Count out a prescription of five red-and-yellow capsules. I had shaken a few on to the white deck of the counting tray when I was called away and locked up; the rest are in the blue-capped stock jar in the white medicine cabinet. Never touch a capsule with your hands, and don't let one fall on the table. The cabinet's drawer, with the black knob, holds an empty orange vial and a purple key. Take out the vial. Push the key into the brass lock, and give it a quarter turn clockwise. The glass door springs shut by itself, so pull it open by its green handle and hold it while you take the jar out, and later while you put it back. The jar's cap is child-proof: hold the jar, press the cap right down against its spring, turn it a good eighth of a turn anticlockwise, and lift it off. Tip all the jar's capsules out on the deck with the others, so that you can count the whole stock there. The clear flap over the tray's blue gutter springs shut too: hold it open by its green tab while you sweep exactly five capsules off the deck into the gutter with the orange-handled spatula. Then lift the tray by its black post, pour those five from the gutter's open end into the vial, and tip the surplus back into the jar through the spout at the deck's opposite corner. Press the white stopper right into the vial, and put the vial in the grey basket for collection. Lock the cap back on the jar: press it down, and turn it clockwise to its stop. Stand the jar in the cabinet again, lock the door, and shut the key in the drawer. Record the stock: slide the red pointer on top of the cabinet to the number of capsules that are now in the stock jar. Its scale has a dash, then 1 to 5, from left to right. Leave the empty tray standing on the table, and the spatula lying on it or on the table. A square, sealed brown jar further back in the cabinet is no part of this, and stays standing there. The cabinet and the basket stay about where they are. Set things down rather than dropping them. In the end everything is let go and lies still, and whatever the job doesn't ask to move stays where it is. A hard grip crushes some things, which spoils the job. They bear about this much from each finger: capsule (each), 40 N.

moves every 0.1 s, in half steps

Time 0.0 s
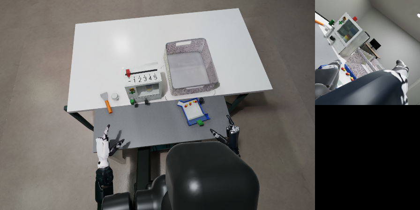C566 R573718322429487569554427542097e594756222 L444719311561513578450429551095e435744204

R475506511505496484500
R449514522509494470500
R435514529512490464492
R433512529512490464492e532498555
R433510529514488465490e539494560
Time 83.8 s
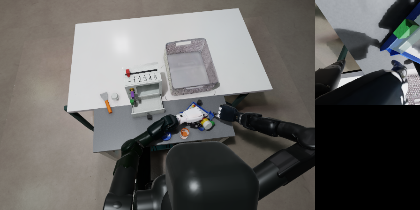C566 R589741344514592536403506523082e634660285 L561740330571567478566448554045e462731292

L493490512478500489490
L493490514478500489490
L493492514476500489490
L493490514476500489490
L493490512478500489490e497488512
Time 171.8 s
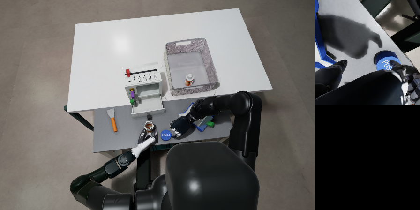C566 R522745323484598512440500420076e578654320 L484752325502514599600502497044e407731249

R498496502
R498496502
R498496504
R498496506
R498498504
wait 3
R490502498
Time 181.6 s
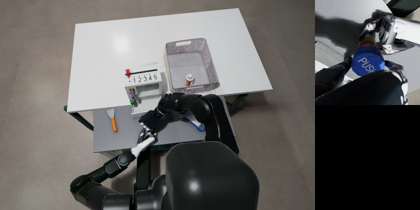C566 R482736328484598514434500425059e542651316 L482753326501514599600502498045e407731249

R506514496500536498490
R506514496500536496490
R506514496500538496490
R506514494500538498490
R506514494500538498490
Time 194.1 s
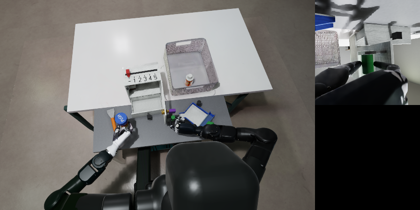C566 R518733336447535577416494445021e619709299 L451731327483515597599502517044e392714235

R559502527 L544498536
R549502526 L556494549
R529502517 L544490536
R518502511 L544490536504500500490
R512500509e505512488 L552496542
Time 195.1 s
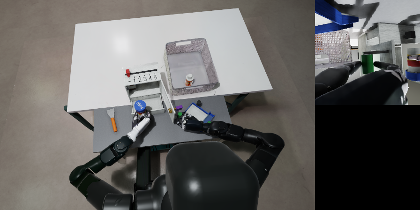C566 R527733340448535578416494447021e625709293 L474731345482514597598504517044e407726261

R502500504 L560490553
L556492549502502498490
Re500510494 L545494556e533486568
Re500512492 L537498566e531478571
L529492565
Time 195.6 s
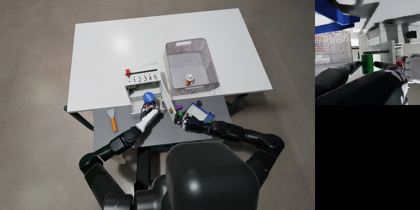C566 R527733340448535578415493447021e625710292 L484732358482513598598503517044e416726275

L517488565
L505492566
L493494572
L489492572
L491492568
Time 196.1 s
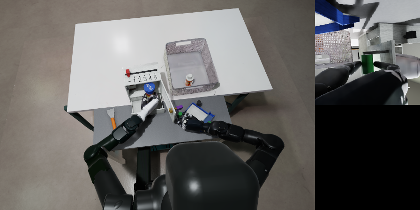C566 R527733340448535578415493447021e625711292 L485732373483513598599504516044e421723284

L491492560
L494492542
L496496536
L499498532
L497500530
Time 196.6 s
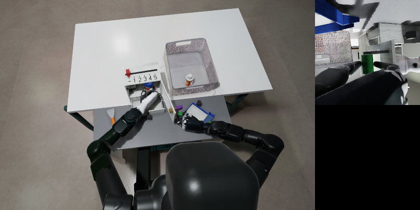C566 R527733340448535578416493447021e625711292 L483732383483513598599504516044e425720289

L497498524
L499502514
L502506508
L502510504
L502510500
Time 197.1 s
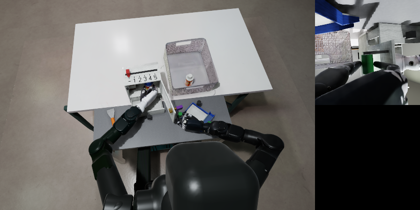C566 R527733340448535578416493447021e625711292 L483733385483513598599503517044e426720290

L500512500
L500512500
L500510500
hold
hold
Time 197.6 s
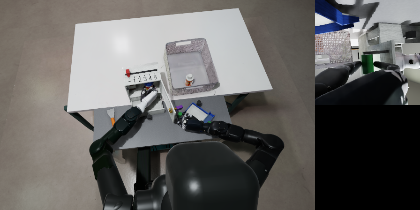C566 R527733340448535578416493447021e625711292 L483735385483512598599503517044e427721290

hold
L500502500500500500530
L500502500500500500530
L500502500500500500524
L500500500500500500506
hold
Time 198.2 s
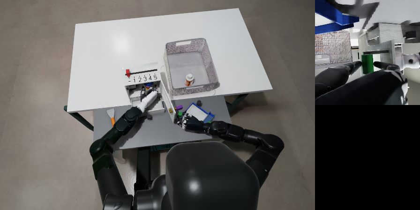C566 R527733340448535578416493447021e625711292 L483735385483512598599502517064e427721289

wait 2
L503500472
L508500446
L507500428498500500500
L497504424494496500500
L481492427490494500492
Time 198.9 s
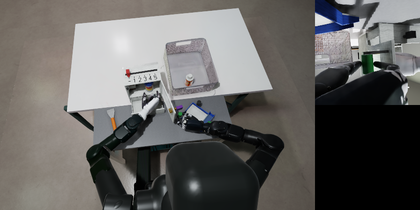C566 R527733340448535578416493447021e625711292 L486733372482514597598501518064e422724283

L469482433486494497492
L462476444486496497500
L452470452488494497490e441458481
L446466455486492497491e435444485
L442460455486494501500
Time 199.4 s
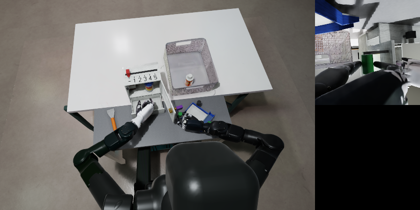C566 R527733340448535578416493447021e625711292 L477728359479528594597500522053e410717277

L442452459490494500500
L440454461490492500500
L438456461488492499500e439416481
L440458459486494499500e437402481
L436450463488494501500
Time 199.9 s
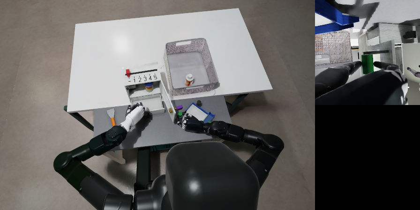C566 R527733340448535578416493447021e625711292 L465719348476541588596500526053e397702272

L438448463490492502500
R498500498 L440450459490492500500
R492500496 L442454457488492499500e458408456
R480500489 L450462466490492500500e466416460
R471500483 L457466474494494502500
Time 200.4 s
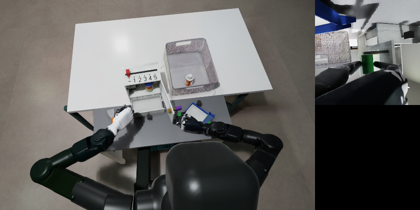C566 R525733339448535578415493447021e623712293 L453710339472550582595501532053e387685264

R455500478 L477482487
R443500473 L490492496
R429500475e451540522 L498496500
R423500478e441542527
R439500485 Le500484502
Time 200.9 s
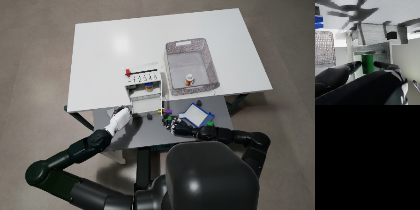C566 R511733333448535578416493447021e614719298 L451708338471551581595501533053e386682262

R438500491 Le500482502
R430500495
R426500497
R426498507
R423498513
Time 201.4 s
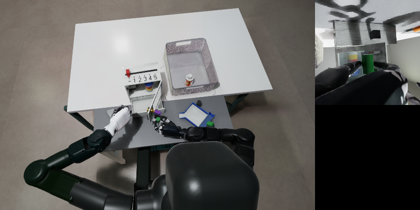C566 R495733333448535578416493447021e599724304 L451708338471550581595501533052e386680262

R421498514
R423500523e424492537
R425498529e426484535
R426498533
R432498541
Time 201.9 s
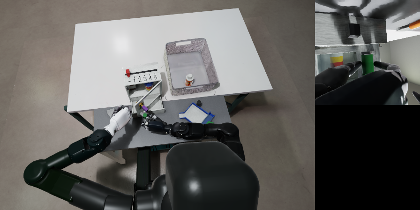C566 R477733339448535578416493447021e582723311 L451708338471550581595501533052e386680262

R436498545
R442498547
R450498548
R458498546 Le500490502
R466498539 Le500488502
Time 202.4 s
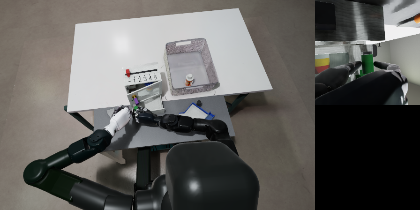C566 R465733351448535578415493447021e569720314 L451708338471551581595501533052e386679262

R479498527
R483498521
R485498519
R487498517
R491498514
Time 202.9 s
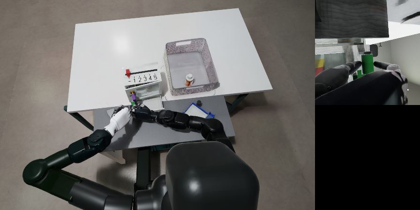C566 R461732356449535578415493448021e563718315 L451708338471551581595501533052e386678262

R491498512
R494498508
R494498508
R494498510
R494500510
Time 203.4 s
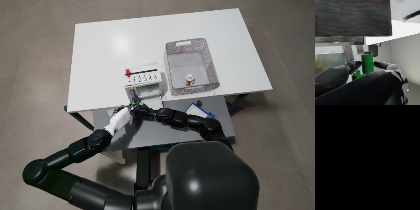C566 R460732359449535578415493448021e561718315 L451708338471551581595501533052e386678262

R496500504
R498498500
hold
hold
R500500498500498500528
R500500496500498500528
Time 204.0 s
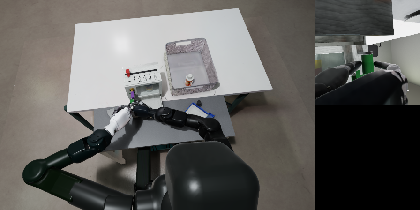C566 R460733360449535578415493448029e560717316 L451708338471551581595501533052e386678262

R500500496500498500519
R500498498502500500506
hold
hold
hold
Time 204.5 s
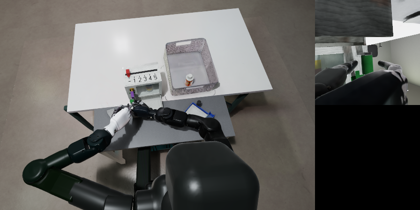C566 R460733359449535578415493447038e561717316 L451708338471551581595501533052e386678262

R515488479
R532478457
R552468464496498496500
R567466485492500494500
R552472504496502496500
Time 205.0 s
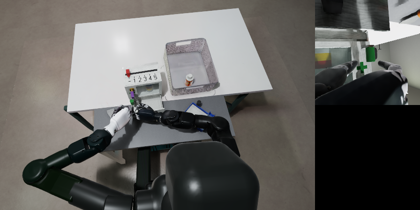C566 R468727352449539577415493447038e571714317 L451708338471551581595501533052e386678262

R545460520496502496500
R545454524492500496500e541432522
R545440528496500496500e541420524
R542428538500504496500
R532424536496504498500
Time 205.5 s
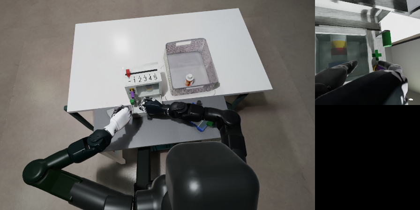C566 R478717357451547574415492449038e579702321 L451708338471551581595501533052e386678263

R528424535494504498500
R519446525e513426513
R511444531498506500500e503420512 L506504504
R506436536498510496500 L512508509
R504416544498512498500 L515510513502500502500
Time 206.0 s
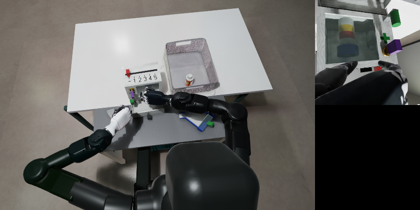C566 R481704364455553572412490453038e580687323 L452708339471550582595501532052e387679264

R501440528500506500500 L514508509
R492450536500510498500e478436505 L521512515
R486454545498516496500e462428504 L527516523502502500500
R479434559502520496500 L537522528
R476446533504512500500 L525516517
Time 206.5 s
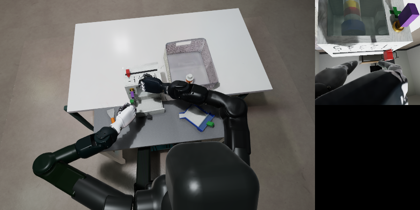C566 R480693375465555576407490465038e574674324 L457711343472549583595500532052e390684270

R472476535504512496500 L529518525
R468496551502516492500e430468499 L532522538502502502500
R463502562502520490500e414466496 L540528544
R466490539506512492500 L533520528
R471488529504508494500 L517510529
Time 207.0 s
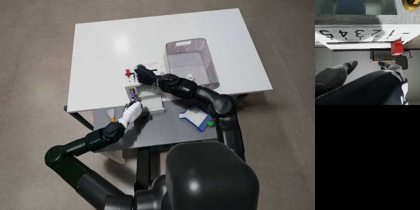C566 R475692386479555581403496477038e561668324 L463715350473549583595500531052e395690278

R481496531502508494500 L502502534502500502500
R486498535500510494500 L496502538
R485500517 L501502522e505488514
R486500509500502498500e470482493 L499500520e503484512
R490502508500502498500e474480493 L499498520
